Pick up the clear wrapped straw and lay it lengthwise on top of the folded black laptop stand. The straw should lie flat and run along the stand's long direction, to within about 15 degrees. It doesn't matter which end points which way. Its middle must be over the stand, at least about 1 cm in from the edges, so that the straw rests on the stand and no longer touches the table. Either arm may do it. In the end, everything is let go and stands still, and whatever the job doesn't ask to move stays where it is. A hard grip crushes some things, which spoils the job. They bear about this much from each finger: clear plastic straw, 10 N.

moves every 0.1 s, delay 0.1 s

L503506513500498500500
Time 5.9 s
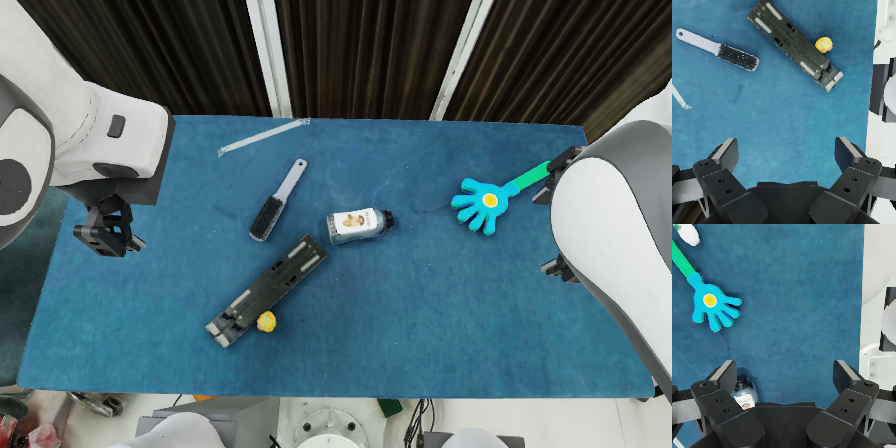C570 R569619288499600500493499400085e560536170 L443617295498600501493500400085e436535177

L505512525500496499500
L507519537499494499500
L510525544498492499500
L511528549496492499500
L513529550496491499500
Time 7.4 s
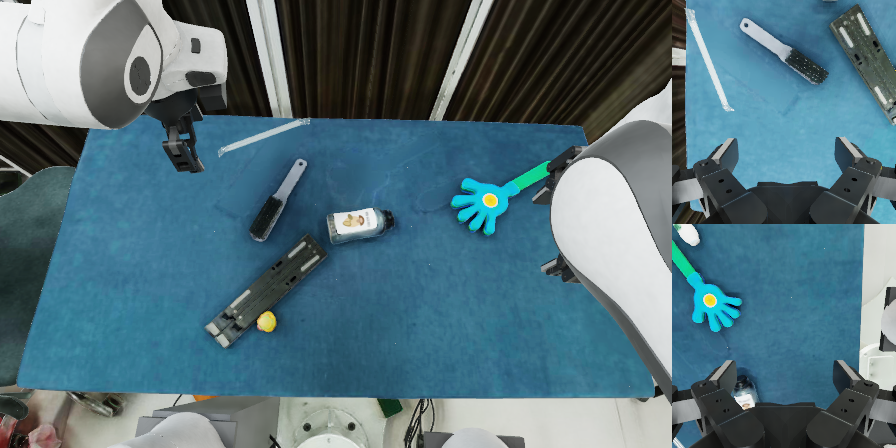C570 R569619288499600500493499400085e560536170 L449635332499600501514501401085e439527221

L510520536498493499500
L510522539498493499500
L509523541498493499500
L510525546499492500500
L508521537499494500500
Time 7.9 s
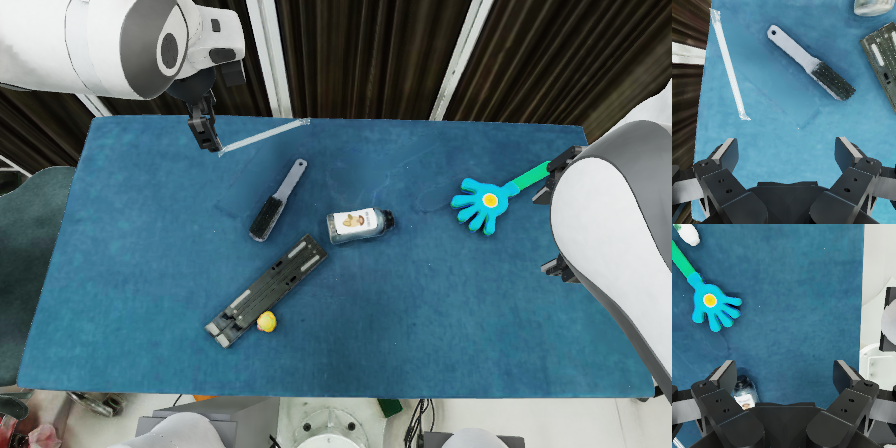C570 R569619288499600500493499400085e560536170 L452641345500600501523501403085e440530235

L508524539499494500500
L508525541499494501500
L509526545499493501500
L508522537499495501500
L508525537499495501500
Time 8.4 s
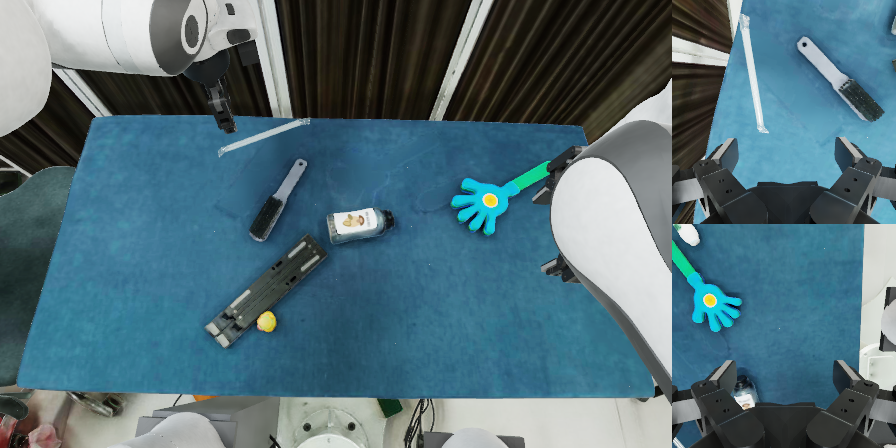C570 R569619288499600500493499400085e560536170 L455648358501600500531500405085e441535249

L508525535499495502500
L508525533499495502500
L507523531500495502500
L505518522500497502500
L503517517500497502500
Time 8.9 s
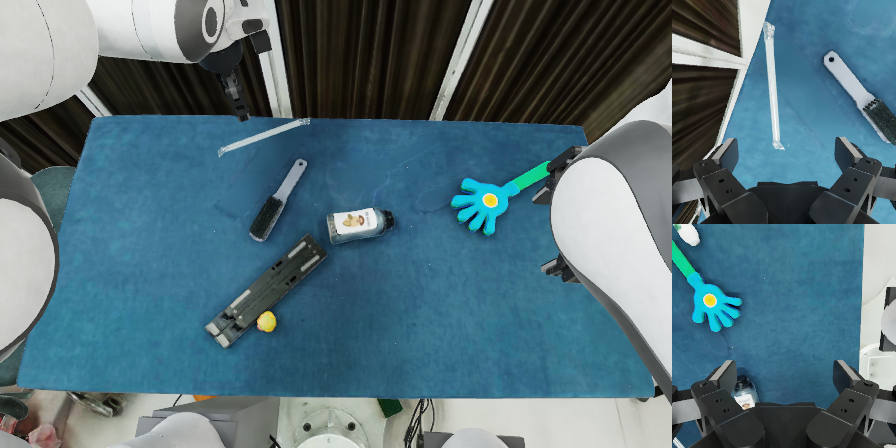C570 R569619288499600500493499400085e560536170 L458655368502600500536499407085e442542260

L501516512500498502500
L501516510500498502500
L500516509500498503500
L500516509500498503500
L501516509500498503500
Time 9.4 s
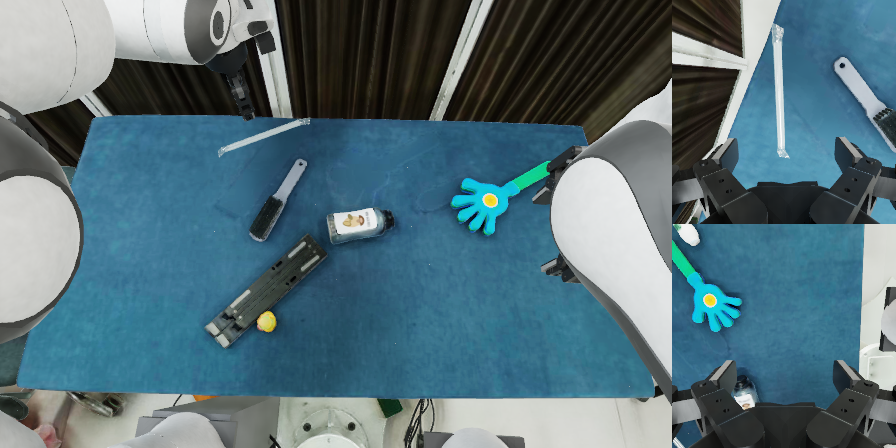C570 R569619288499600500493499400085e560536170 L458659371502600500539499408085e442545264

L501516509500498502500
L500515509
L499512508
L499509507
L499507506
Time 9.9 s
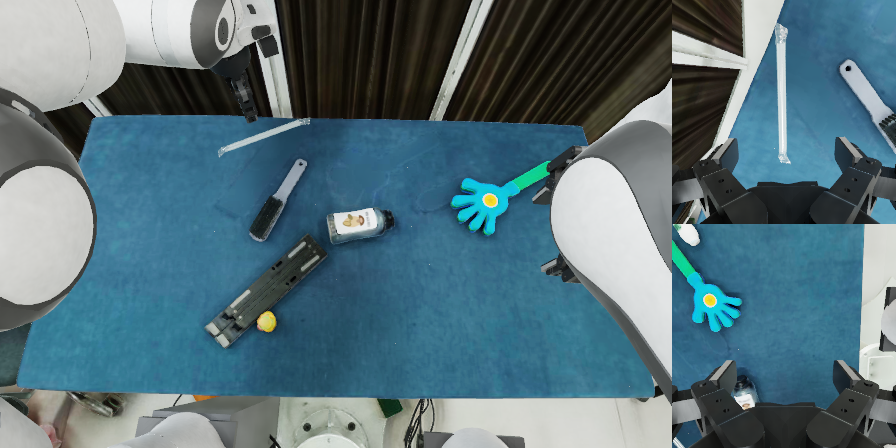C570 R569619288499600500493499400085e560536170 L459662372502600500540499408085e442547266

L499506505
L499505504
L500504503
L500503502
hold
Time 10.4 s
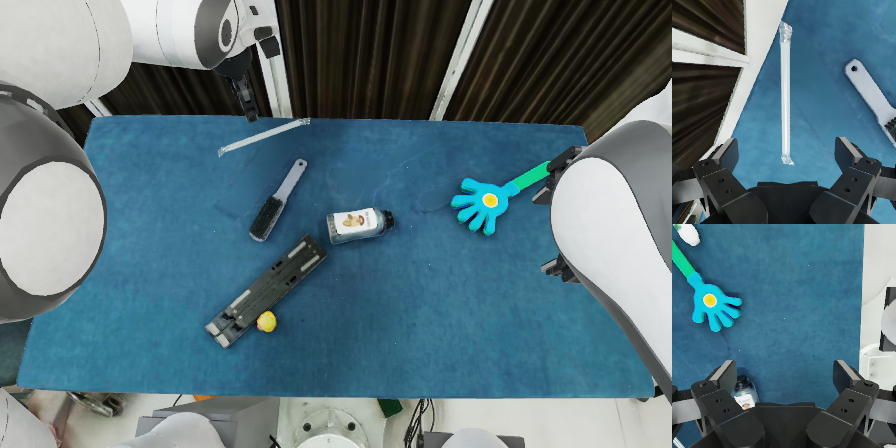C570 R569619288499600500493499400085e560536170 L458664373500600500541500409085e443548267

hold
hold
hold
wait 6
L503511500500500500460
L507522501500500500460
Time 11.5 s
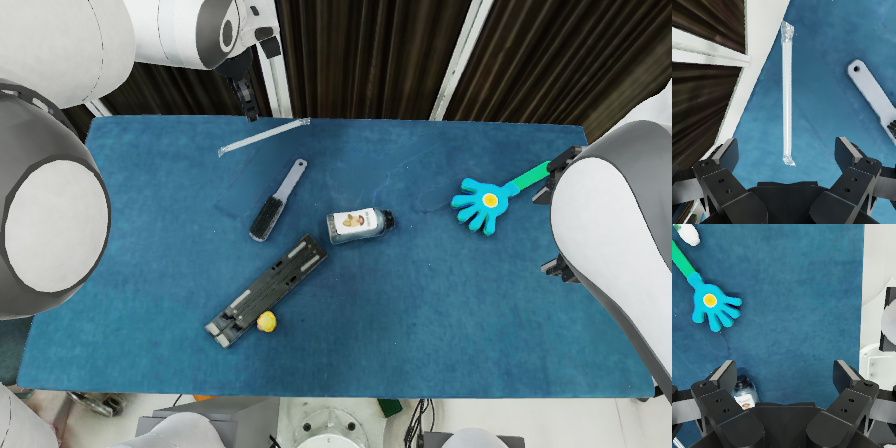C570 R569619288499600500493499400085e560536170 L458664374500600500541500409084e443549269

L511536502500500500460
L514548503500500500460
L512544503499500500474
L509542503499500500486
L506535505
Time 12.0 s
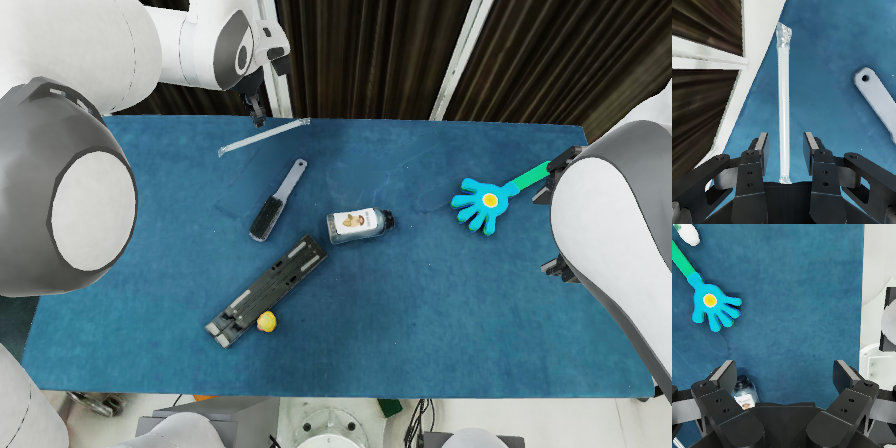C570 R569619288499600500493499400085e560536170 L462676374500600500540500409031e444553273

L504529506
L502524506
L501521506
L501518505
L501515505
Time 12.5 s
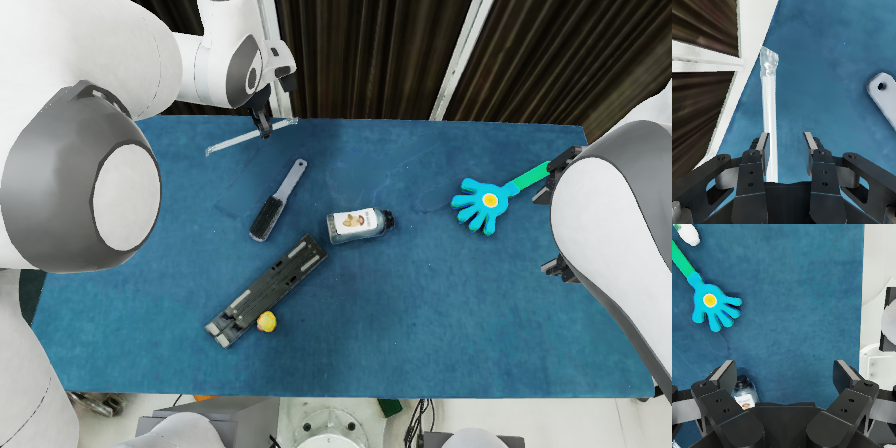C570 R569619288499600500493499400085e560536170 L463686374500600499540499408030e445558277

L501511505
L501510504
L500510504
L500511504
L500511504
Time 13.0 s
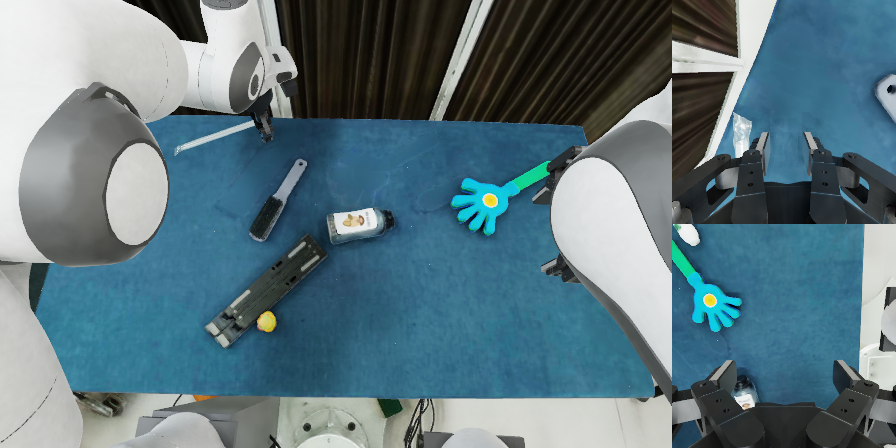C570 R569619288499600500493499400085e560536170 L464689374500600499540499408030e446560278

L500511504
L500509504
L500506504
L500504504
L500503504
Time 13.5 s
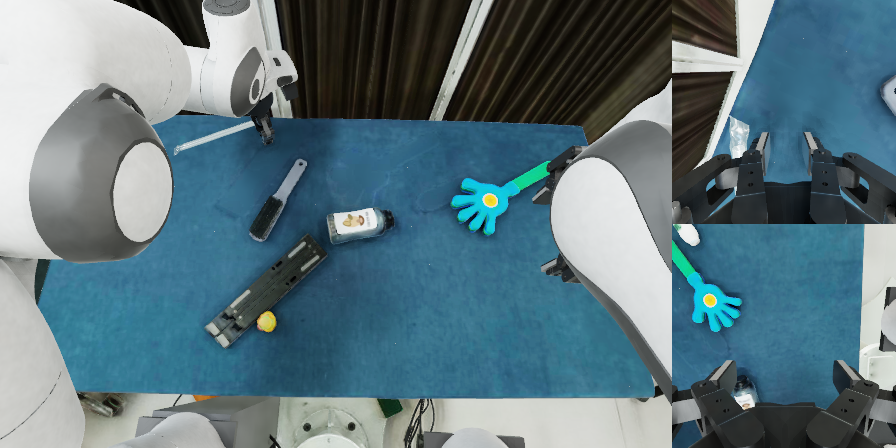C570 R569619288499600500493499400085e560536170 L463692374500600499540499408030e446561279

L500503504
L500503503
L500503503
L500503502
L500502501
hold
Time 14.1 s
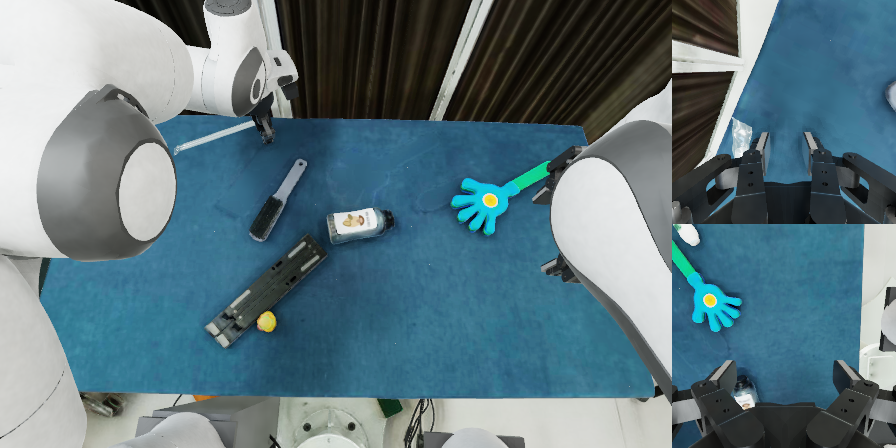C570 R569619288499600500493499400085e560536170 L463692375500600499541499409030e446562280

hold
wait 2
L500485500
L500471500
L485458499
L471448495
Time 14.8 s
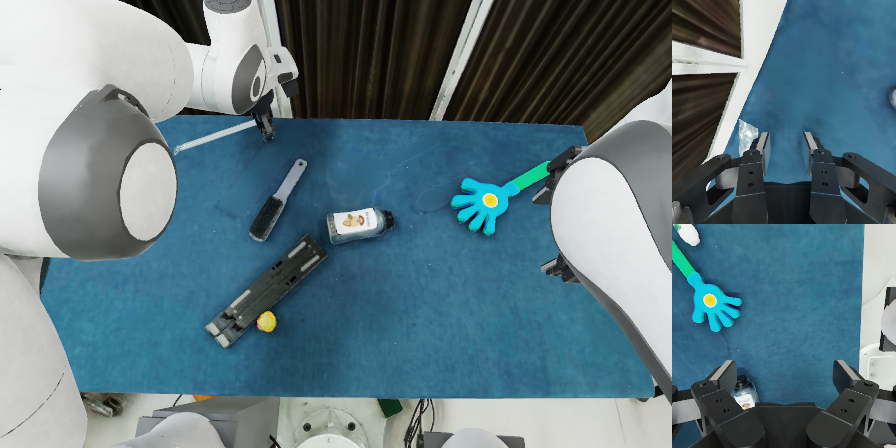C570 R569619288499600500493499400085e560536170 L463690377500600501541501409030e446562279

L457457492
L449471490
L448486487498502499500
L454505485498503498500
L464515484497503498500
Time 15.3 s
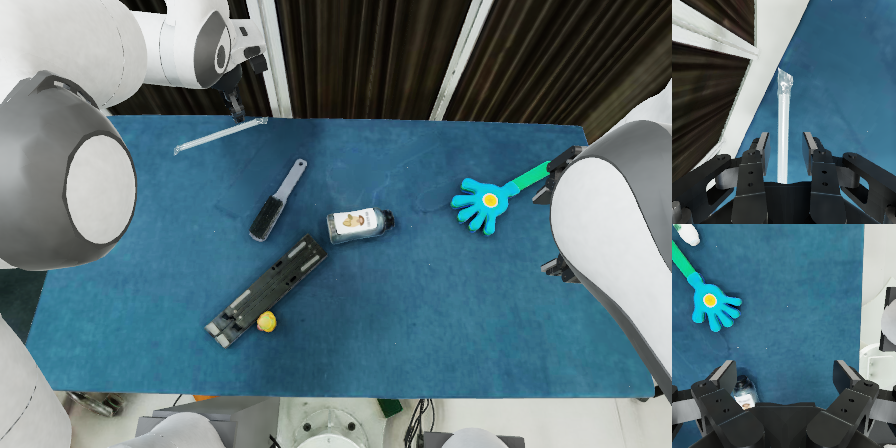C570 R569619288499600500493499400085e560536170 L448678379498600502542502409030e441556276

L476517486498503498500
L488520490499503498500
L497521493500503497500
L501521494500502497500
L502518494500502497500
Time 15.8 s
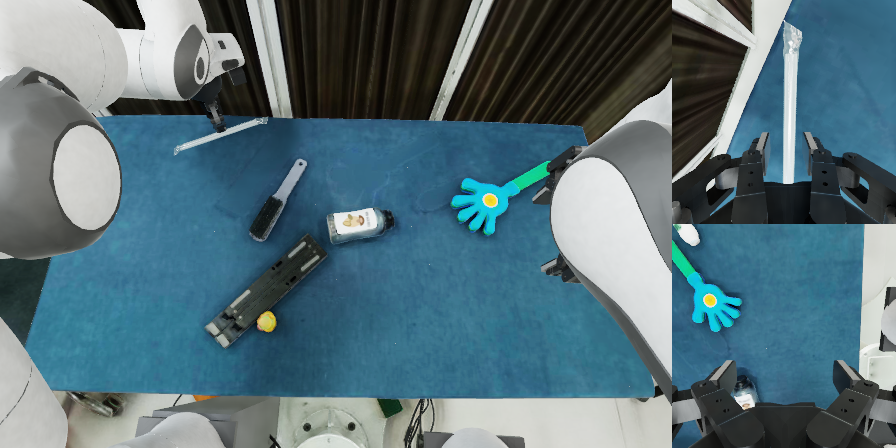C570 R569619288499600500493499400085e560536170 L439685377498600500542501409030e438558277

L502512495499502497500
L501509495499502498500
L501507496500502498500
L501508497500502498500
L501508497500502498500
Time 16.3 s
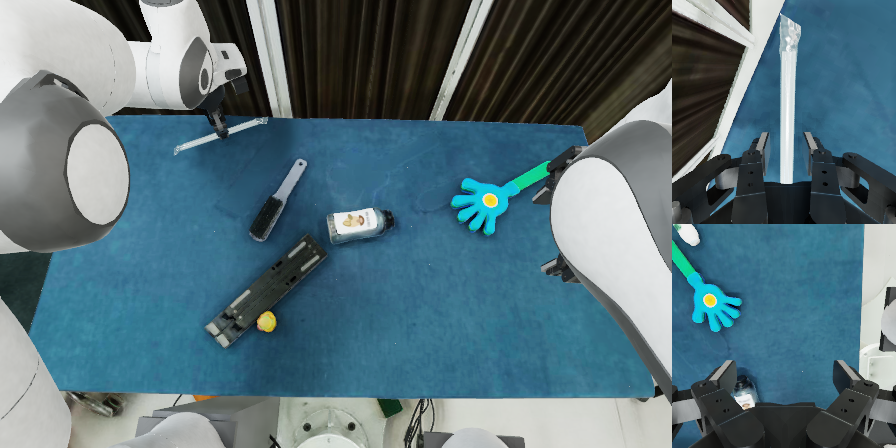C570 R569619288499600500493499400085e560536170 L439689376498600500542501409030e438560279

L501509496500502498500
L501508497500502498500
L501506497500502498500
L501503497499502498500
L501501497
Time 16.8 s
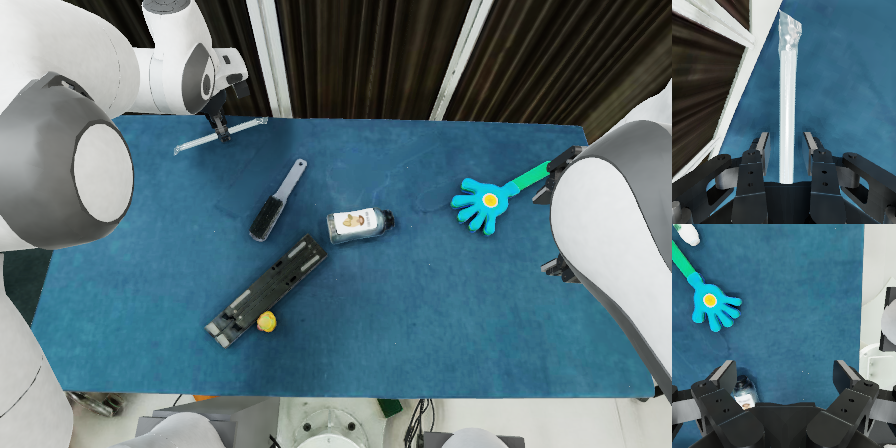C570 R569619288499600500493499400085e560536170 L439692376498600500541501409030e438561280

L501500498
L501500498
L501500498
L501500498
L501500498
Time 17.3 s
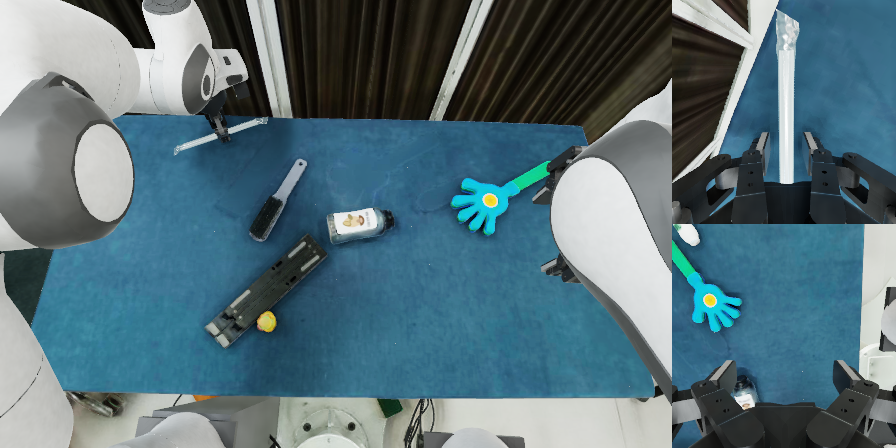C570 R569619288499600500493499400085e560536170 L439692376498600500540501408030e438561280

L501500498
L502500498
L502500498
L503500498
L502500499
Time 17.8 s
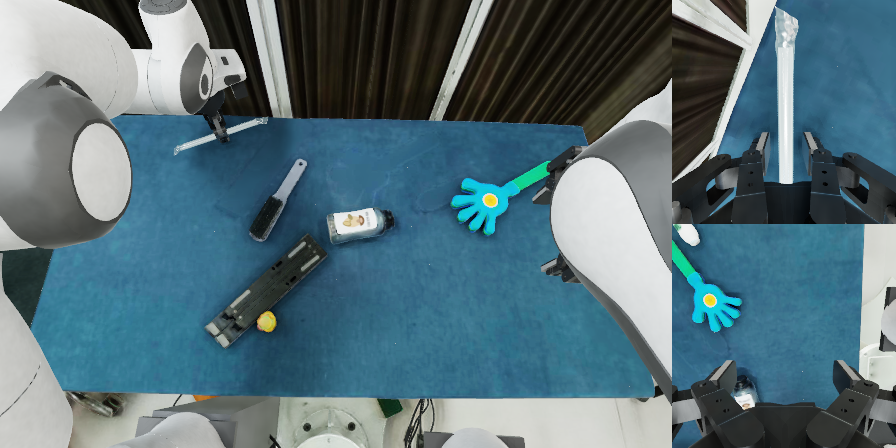C570 R569619288499600500493499400085e560536170 L439692376499600499540500408030e437561280

hold
hold
hold
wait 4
L501500500500500500483
L500500500500500500483
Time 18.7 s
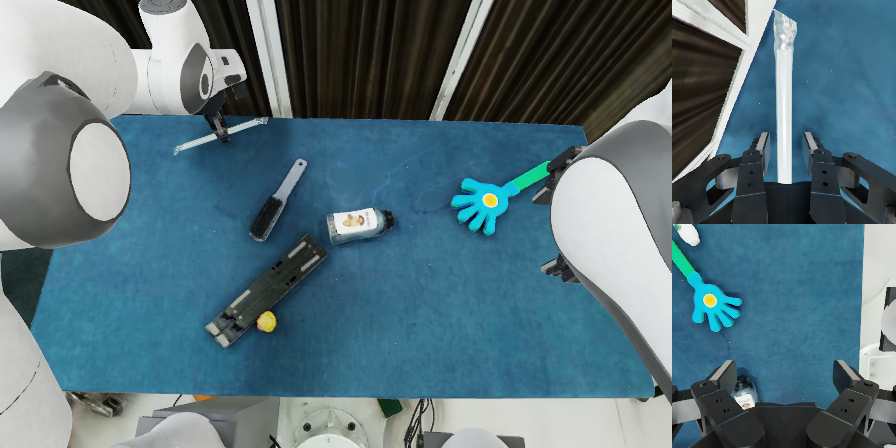C570 R569619288499600500493499400085e560536170 L439692376500600499540499408030e437561280

L500500500500500500484
hold
hold
hold
hold
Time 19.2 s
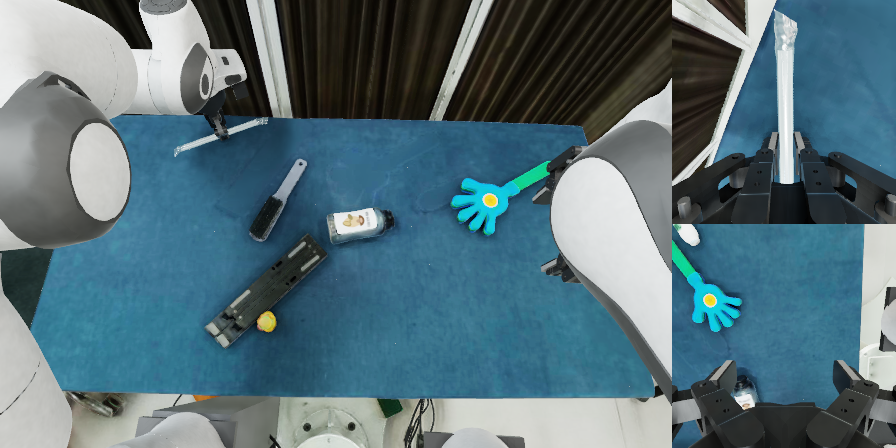C570 R569619288499600500493499400085e560536170 L439692376500600499540499408013e437561279

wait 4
L500488500
L500477500
L501458499
L501442498
L503434493
L504434487
L504454486
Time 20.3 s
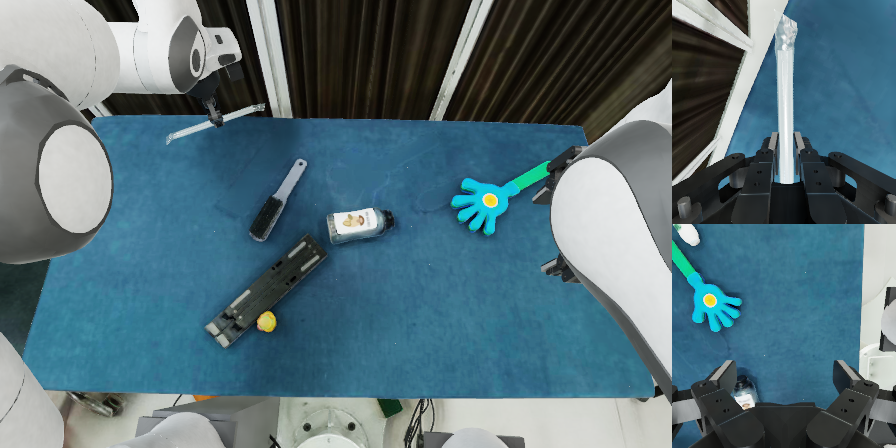C570 R569619288499600500493499400085e560536170 L439678376500600499540499408013e437555275

L503475486
L502492488
L501501490
L501503493
L501500496
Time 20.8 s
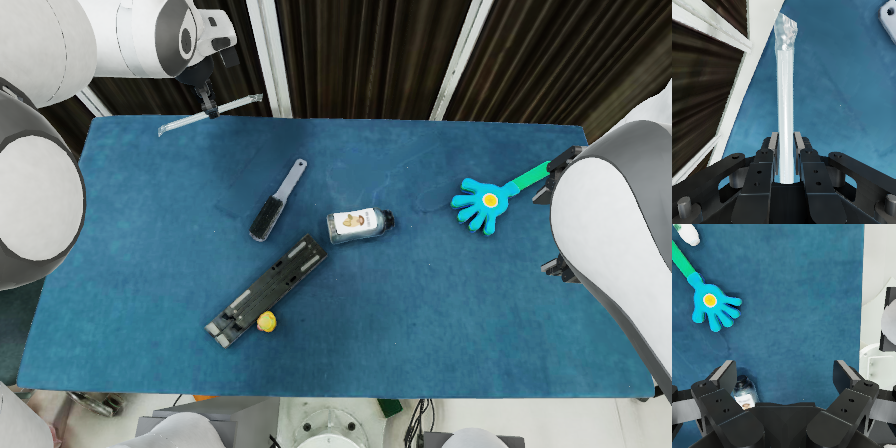C570 R569619288499600500493499400085e560536170 L440670373500600498540499408013e438550270

L501497500
L500495501
L500495501
L500496500
L500499500
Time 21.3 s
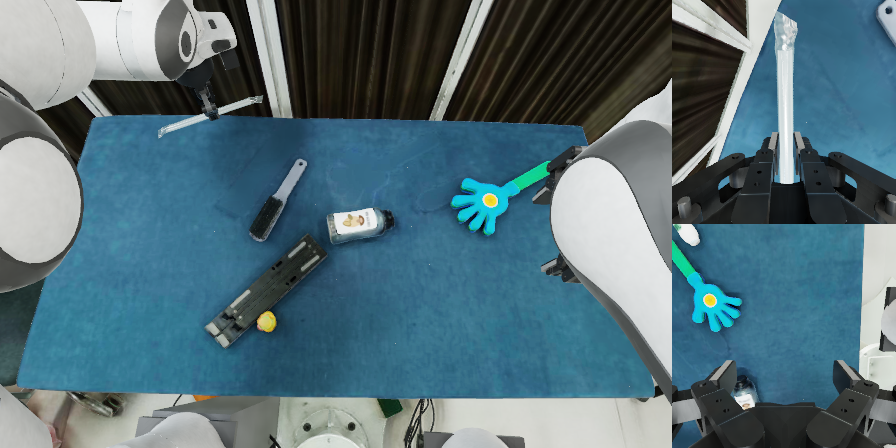C570 R569619288499600500493499400085e560536170 L440669373500600499540499408013e438549269

hold
hold
hold
hold
hold
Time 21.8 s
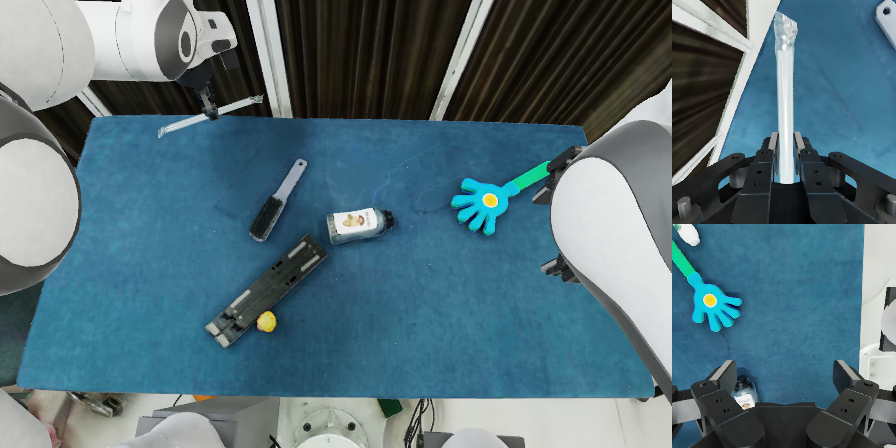C570 R569619288499600500493499400085e560536170 L440669372500600499540499408013e438548268

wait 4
L505500488500498500500
L510500474500496500500
L514499460500495500500
L516496450500494500500
L517492445500494501500
L511491457501495501500
L511490457501495501500
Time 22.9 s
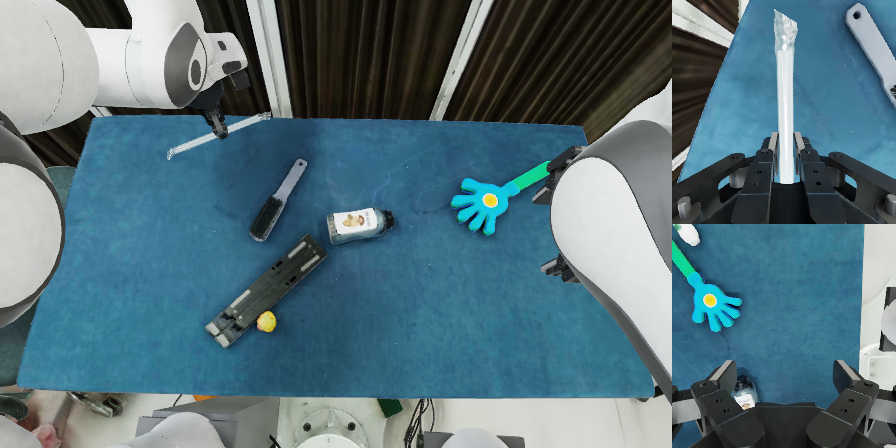C570 R569619288499600500493499400085e560536170 L446671361500600499544499410013e439544262

L511492456501494501500
L512493452500494501500
L510494459500495500500
L511494458500495500500
L513493456501495500500
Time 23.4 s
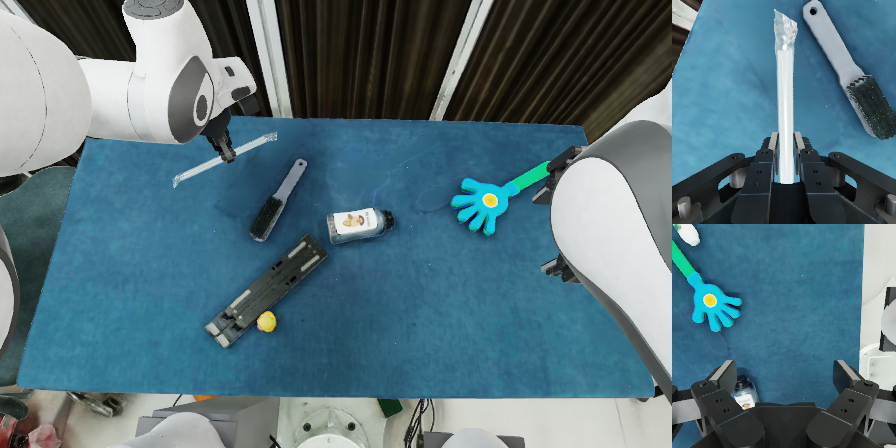C570 R569619288499600500493499400085e560536170 L450670346500600499549499413013e441537253

L515493452501494501500
L513493460501495501500
L514493458501495500500
L514493457501495500500
L516493453501494500500
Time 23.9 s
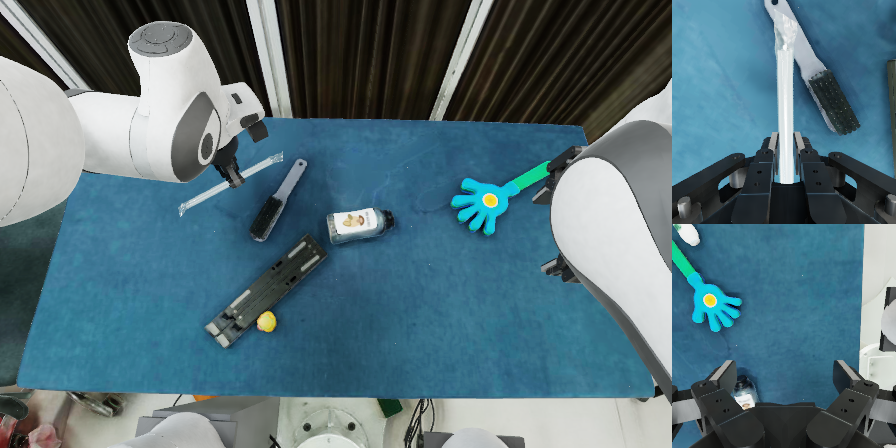C570 R569619288499600500493499400085e560536170 L455669333500600499554499416013e442533243

L514493460501496500500
L515493459501496500500
L516493457501495501500
L518493453501494501500
L515493461501495501500
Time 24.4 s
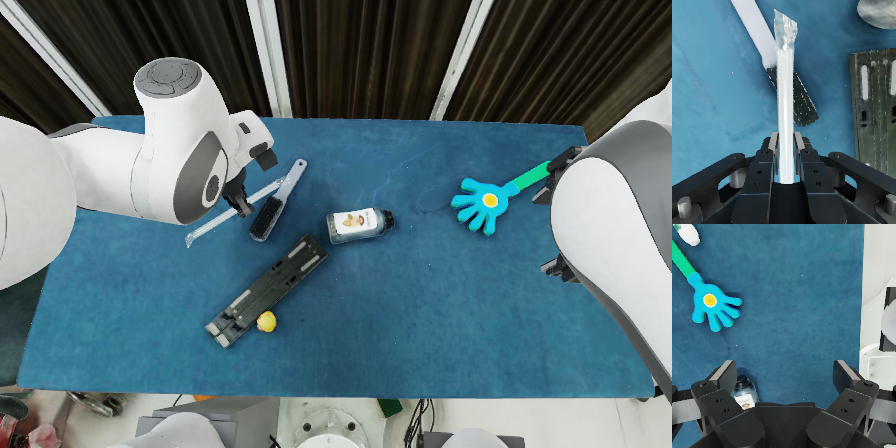C570 R569619288499600500493499400085e560536170 L460669318500600499559499419013e442529233

L515493460501496500500
L515493458501495500500
L516493454501495500500
L513494461502496501500
L513498460502496501500
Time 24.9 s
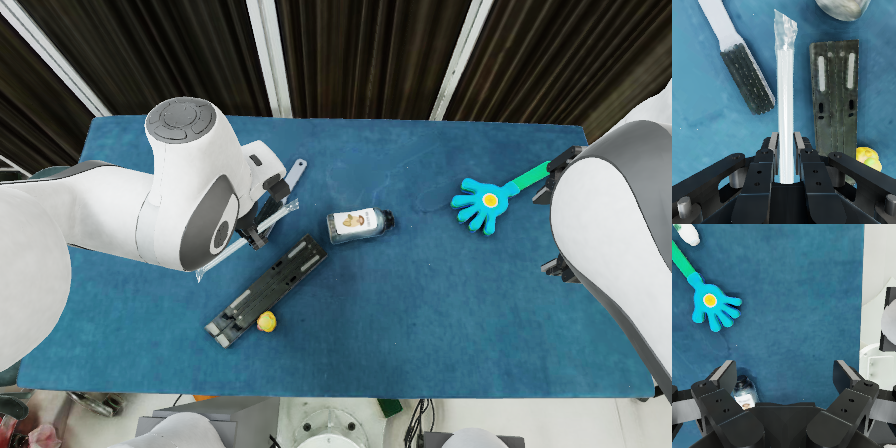C570 R569619288499600500493499400085e560536170 L465668304501600498563498422013e442527222

L513502459502495501500
L515506456502494501500
L513518461502495501500
L510524469502496501500
L506527478501497501500
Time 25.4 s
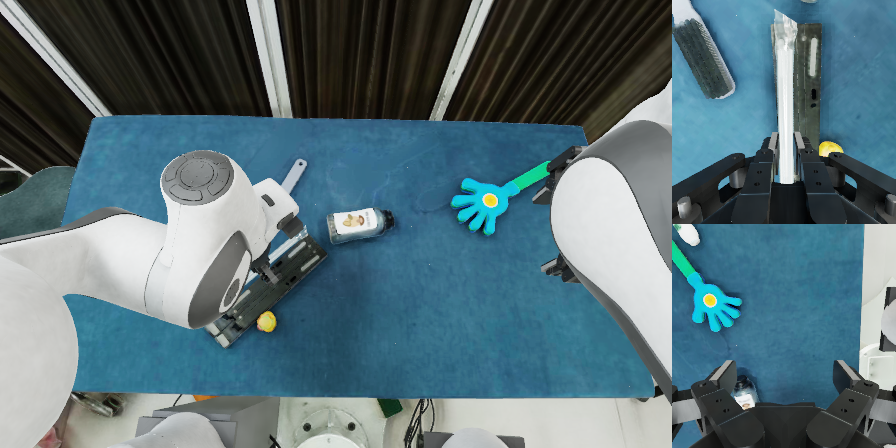C570 R569619288499600500493499400085e560536170 L470672290501600499567499426013e442527215

L504528487
L505527494
L506526498
L505524499
L504518500
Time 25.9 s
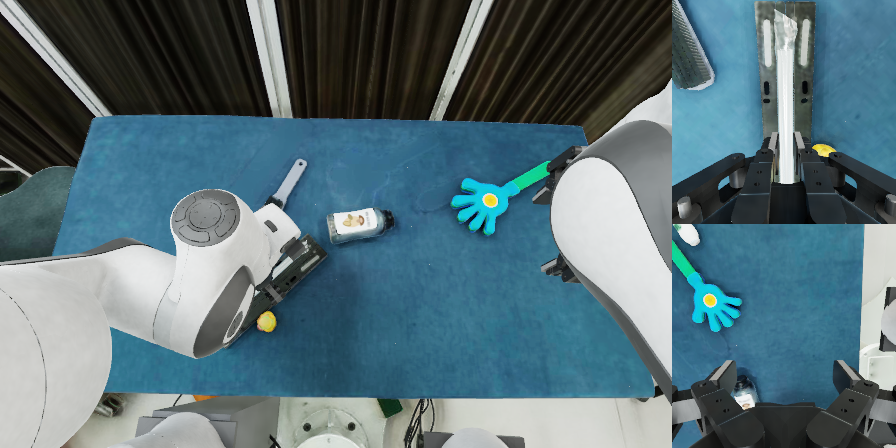C570 R569619288499600500493499400085e560536170 L471680286501600501569500428013e444527220

L504515501
L504513503
L504512504
L504512504
L504512503
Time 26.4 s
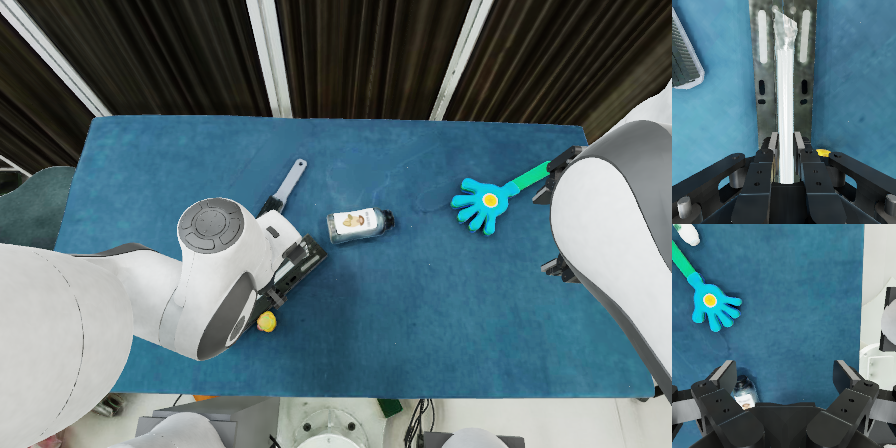C570 R569619288499600500493499400085e560536170 L471684285501600501570500428013e445528226

L504512503
L505510504
L505508504
L505506504
L505505504
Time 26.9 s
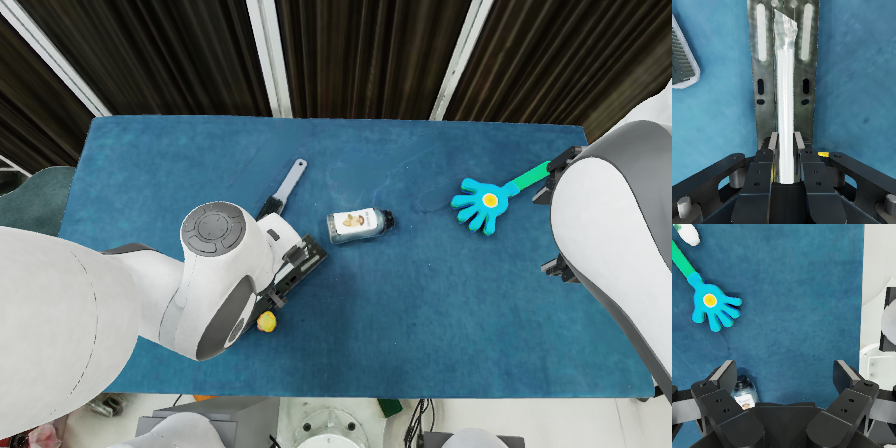C570 R569619288499600500493499400085e560536170 L470686285500600500570500428013e446529229

L505504504
L505504504
L503503503
L502502501
hold
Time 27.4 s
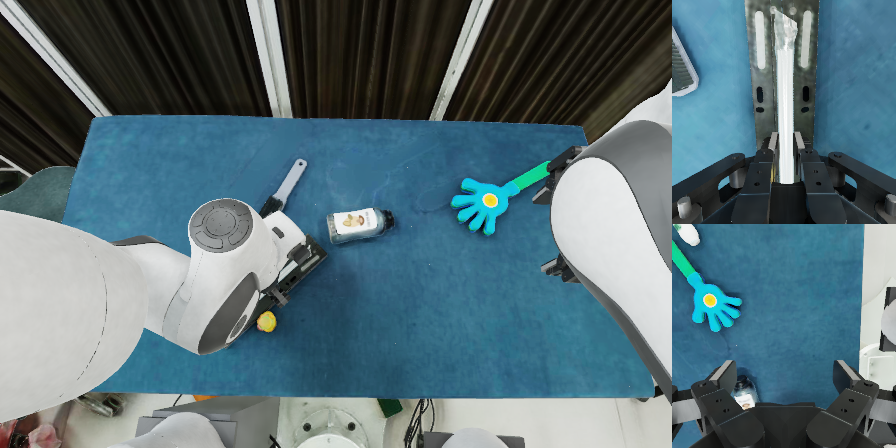C570 R569619288499600500493499400085e560536170 L472687286500600500569500428013e447529232

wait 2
L499498499
L499498499
L499498499
L499498499
L499498499
L499498499
L499498499500500500525
L499498499500500500525
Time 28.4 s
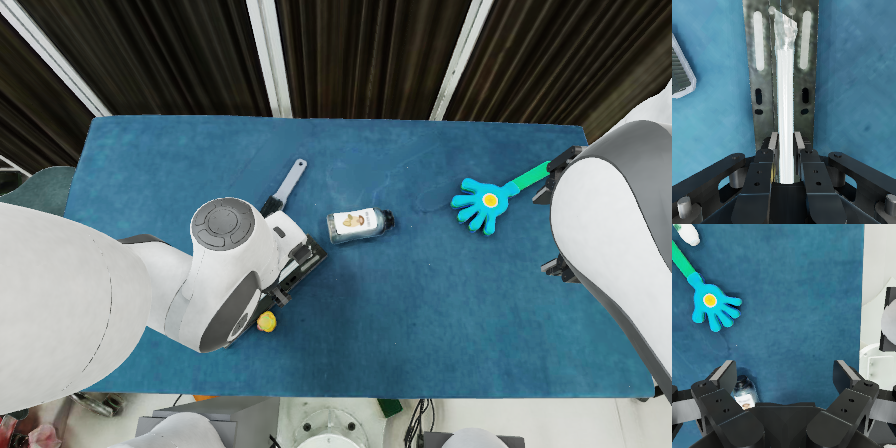C570 R569619288499600500493499400085e560536170 L472687286500600499569500428014e447530233

L499498499500500500524
L499498499500500500513
L499498499
L499498499
L499499499
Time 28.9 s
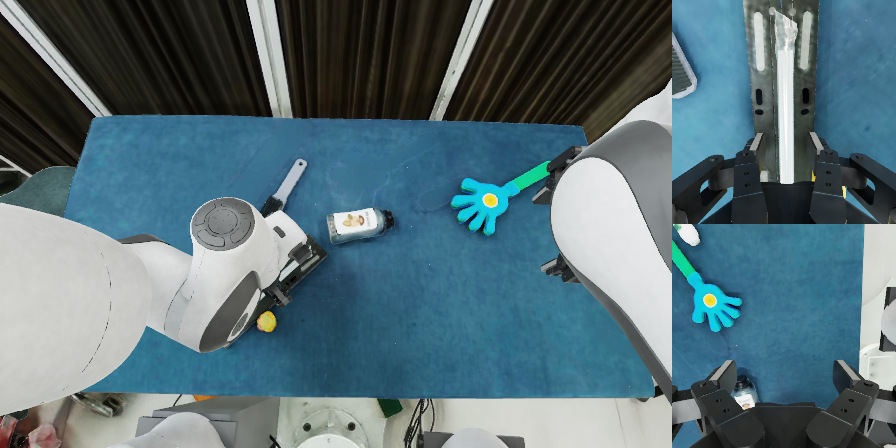C570 R569619288499600500493499400085e560536170 L472687286500600500569500428038e447530233

L499499498
L499500498
hold
hold
hold
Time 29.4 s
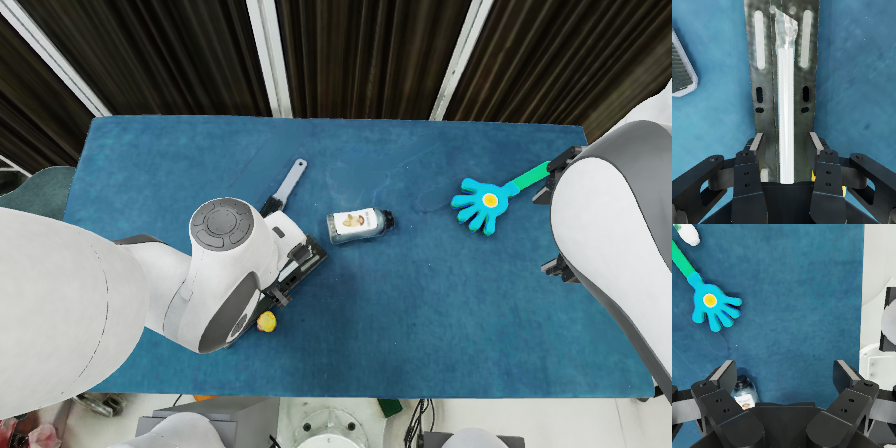C570 R569619288499600500493499400085e560536170 L472687286500600500569500428038e447529231

L500488500
L501476500
L501458501
L503445502
L503439502503501500500
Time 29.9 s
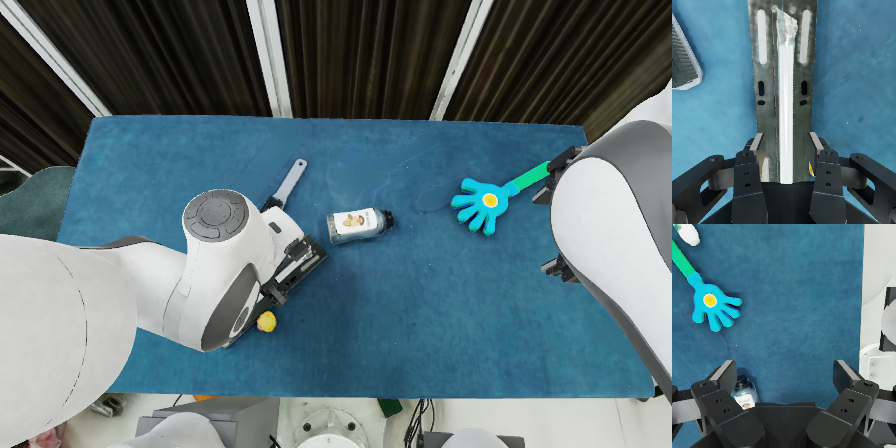C570 R569619288499600500493499400085e560536170 L471682285500600497570498428038e445528224

L502439503503501500500
L501457502503501500500
L501476502
L501492501
L500502500
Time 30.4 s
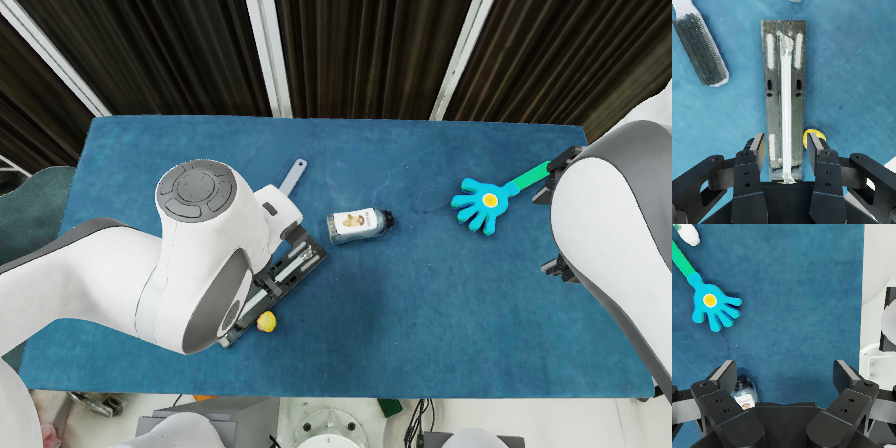C570 R569619288499600500493499400085e560536170 L472664286499600501569501428038e440528200

L500505500
L501505501
L502504502
L502503503
L502503503
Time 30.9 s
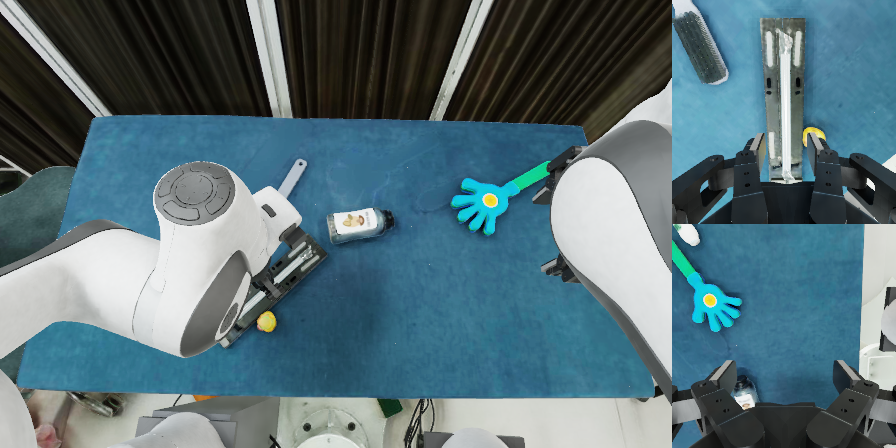C570 R569619288499600500493499400085e560536170 L471664285499600500569501428038e440528199

L502503503
L502502503
L502500503
L502499503
L501498503
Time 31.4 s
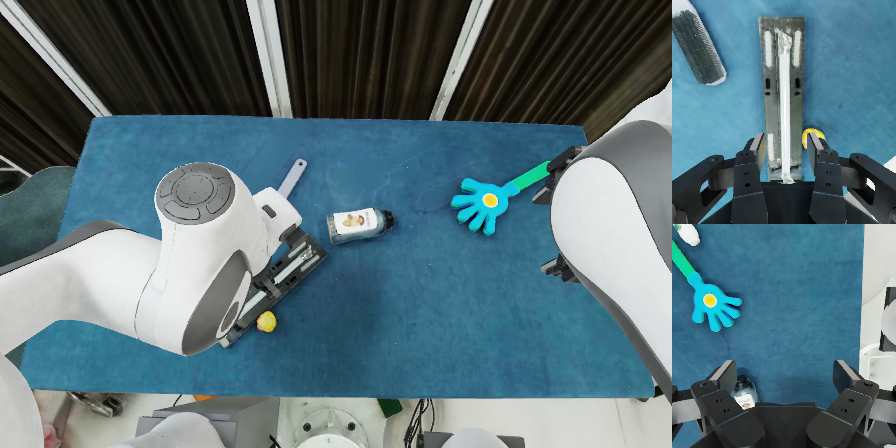C570 R569619288499600500493499400085e560536170 L471665285499600500569500428038e440528201

L501498502
hold
hold
hold
hold
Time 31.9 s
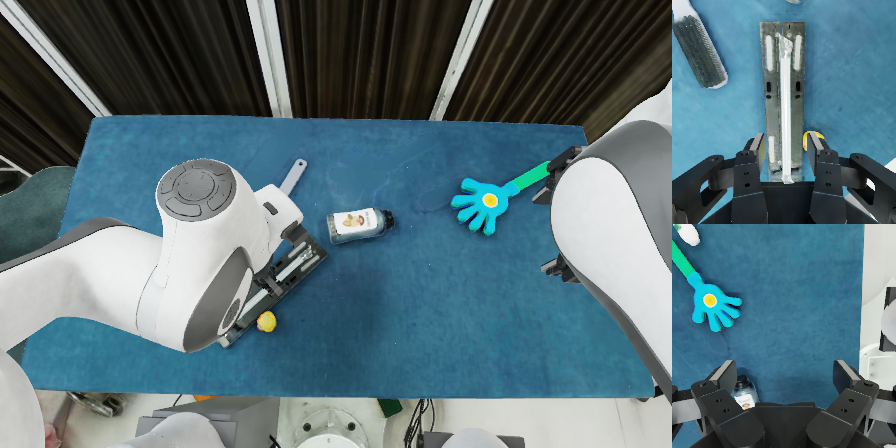C570 R569619288499600500493499400085e560536170 L472664286500600500569500428038e440528201

hold
hold
hold
hold
hold
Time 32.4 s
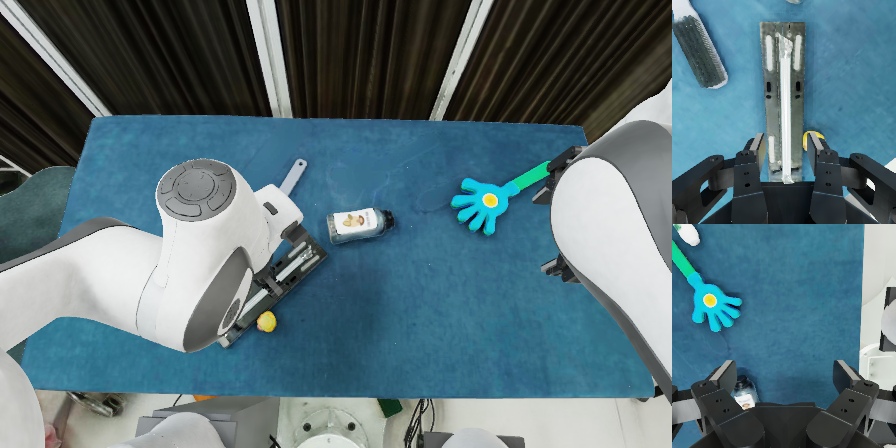C570 R569619288499600500493499400085e560536170 L472664286500600500569500428038e440528201

hold
hold
hold
hold
hold
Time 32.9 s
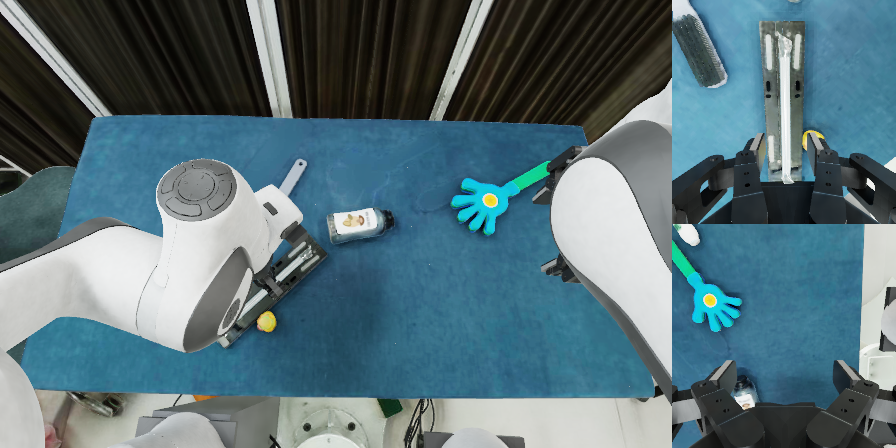C570 R569619288499600500493499400085e560536170 L472665286500600500569500428038e440528201

done
